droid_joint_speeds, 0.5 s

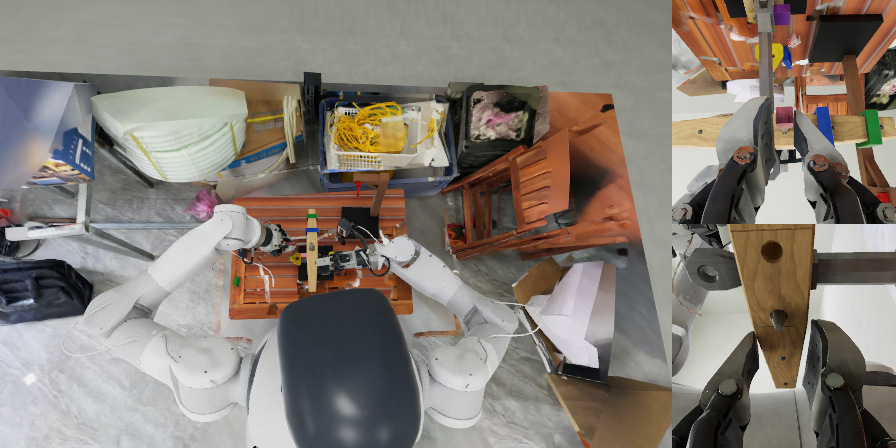R joints -58 -49 22 -92 46 -13 51, 294 60 229, -16 99 0, 0 0 -100, 31. L joints 50 -30 -37 -116 -155 40 56, 351 150 238, 8 -49 -87, 100 8 4, 11. Camera 73 3 1325, 30 1 -95, 4 -100 0

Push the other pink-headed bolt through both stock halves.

[0.00, 0.00, 0.00, 0.00, 0.00, 0.00, 0.00, 0.89, -0.03, -0.08, 0.02, 0.00, 0.00, -0.06, 0.05, 1.00]
